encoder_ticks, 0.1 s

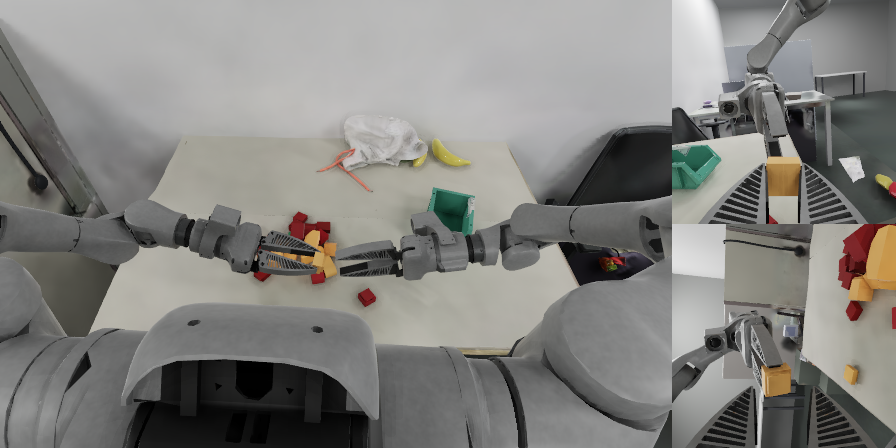R joints 9 -61 -137 -89 120 -39 60, 383 -57 191, -7 98 -19, 8 -18 -98, 51. L joints 4 61 131 -89 -67 -49 -50, 383 11 194, -10 -98 -16, -99 12 -9, 30. Camera -86 -37 821, 67 0 -74, 4 -100 3
2151,1350,486,1034,3413,1610,2734,51,2097,2740,3538,1033,1286,1492,1478,30

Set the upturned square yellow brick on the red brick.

2132,1352,490,1037,3425,1624,2748,52,2121,2739,3535,1041,1262,1471,1471,0
